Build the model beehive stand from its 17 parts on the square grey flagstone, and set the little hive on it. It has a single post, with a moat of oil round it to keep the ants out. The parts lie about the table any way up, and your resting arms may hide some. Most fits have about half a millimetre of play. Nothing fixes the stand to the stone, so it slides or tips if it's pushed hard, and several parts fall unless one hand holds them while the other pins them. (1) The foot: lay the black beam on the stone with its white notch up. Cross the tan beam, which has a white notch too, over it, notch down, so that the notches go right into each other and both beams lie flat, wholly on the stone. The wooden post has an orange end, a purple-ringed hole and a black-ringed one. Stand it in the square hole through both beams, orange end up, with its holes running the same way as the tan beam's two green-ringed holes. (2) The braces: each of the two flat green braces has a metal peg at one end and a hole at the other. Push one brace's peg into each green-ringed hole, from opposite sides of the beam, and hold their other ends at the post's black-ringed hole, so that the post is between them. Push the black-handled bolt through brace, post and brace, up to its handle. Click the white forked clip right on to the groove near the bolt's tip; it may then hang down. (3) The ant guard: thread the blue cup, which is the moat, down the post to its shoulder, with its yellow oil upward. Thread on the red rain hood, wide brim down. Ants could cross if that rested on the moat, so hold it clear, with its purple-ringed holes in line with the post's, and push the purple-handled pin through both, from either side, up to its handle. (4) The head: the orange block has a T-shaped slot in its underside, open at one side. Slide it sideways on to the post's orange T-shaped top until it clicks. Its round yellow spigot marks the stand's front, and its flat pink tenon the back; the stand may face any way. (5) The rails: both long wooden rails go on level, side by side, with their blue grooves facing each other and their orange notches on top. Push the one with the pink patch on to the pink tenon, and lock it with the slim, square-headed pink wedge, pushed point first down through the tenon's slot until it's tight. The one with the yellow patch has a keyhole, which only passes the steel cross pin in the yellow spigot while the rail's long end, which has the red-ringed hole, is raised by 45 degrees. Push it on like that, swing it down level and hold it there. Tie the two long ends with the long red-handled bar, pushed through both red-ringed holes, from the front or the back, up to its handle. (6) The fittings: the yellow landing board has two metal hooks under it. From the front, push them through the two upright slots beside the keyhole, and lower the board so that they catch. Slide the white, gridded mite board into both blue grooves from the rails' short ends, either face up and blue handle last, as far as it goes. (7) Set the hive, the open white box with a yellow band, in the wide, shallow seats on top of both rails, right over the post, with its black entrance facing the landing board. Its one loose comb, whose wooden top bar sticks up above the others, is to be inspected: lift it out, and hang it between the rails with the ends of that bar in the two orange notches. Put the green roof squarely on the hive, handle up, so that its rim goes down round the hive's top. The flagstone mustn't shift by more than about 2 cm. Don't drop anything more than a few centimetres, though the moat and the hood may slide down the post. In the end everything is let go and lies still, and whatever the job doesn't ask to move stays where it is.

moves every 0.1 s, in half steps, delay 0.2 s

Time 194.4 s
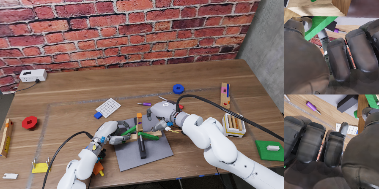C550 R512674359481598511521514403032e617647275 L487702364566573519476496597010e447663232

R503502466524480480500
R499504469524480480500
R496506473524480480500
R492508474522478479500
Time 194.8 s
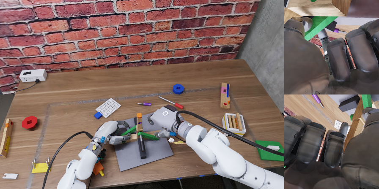C550 R514673353492596528536528411032e624642271 L487702364566573519476496597010e447663232

R492510476522476479500
R491506480522476479500
R491508482522478479500
R488508484520478479500
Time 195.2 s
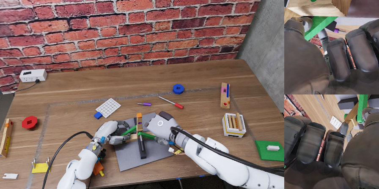C550 R513674348501591542554535424032e628638271 L487702364566573519476496597010e447663232

R489510482520476479500
R488508486520474479500
R488510486520474479500
R489510490520476479500
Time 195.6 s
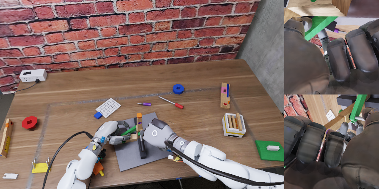C550 R511676344506583556571536440032e629636273 L487702364566573519476496597010e447663232

R489514490520476479500
R489514490520474479500
R491514491518474479500
R491514492518474479500
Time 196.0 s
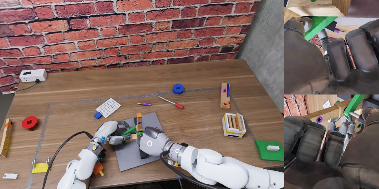C550 R509678341506573568585531459032e629634275 L487702364566573519476496597010e447663232

R491514494519474481500
R493516495519474481500
R493518493517474481500
R493518495517474481500
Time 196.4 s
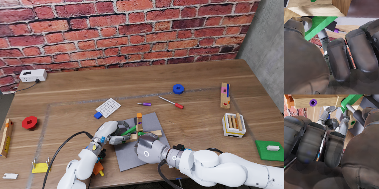C550 R506681339501563578595523480032e629632278 L487702364566573519476496597010e447663232

R493516495519474481500
R495516495519474483500
R493516495515476484500
R498514500510484487500
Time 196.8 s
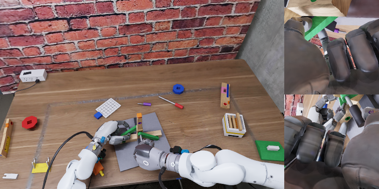C550 R505684337494553585599511501032e629631281 L487702364566573519476496597010e447663232

R496510501510486489500
R494510499511486492500
R494514499511484492500
R496514499508486491500
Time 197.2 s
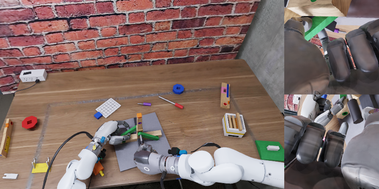C550 R504687335487546588599501514032e628630283 L487702364566573519476496597010e447663232

R500508502503494494500
R497498506
R497498504
R499498504
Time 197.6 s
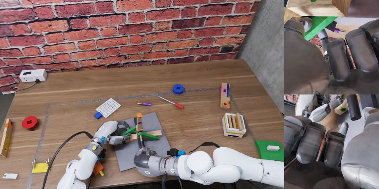C550 R504689335482544588598496521032e628630284 L487702364566573519476496597010e447663232

R499498504
R499498504
R499498506
R499498506
R499498504
R499498504
R499498504
R499498504
R499498504
R499498504
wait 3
R498506514504504503500
R495510521503506505500
R495516517501506504500
R499510508
R499508506
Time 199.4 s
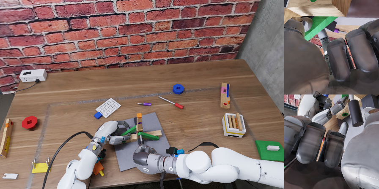C550 R503690338484541590598498519032e627632284 L487702364566573519476496597010e447663232

R499508508
R498508512
R498506514
R496506514
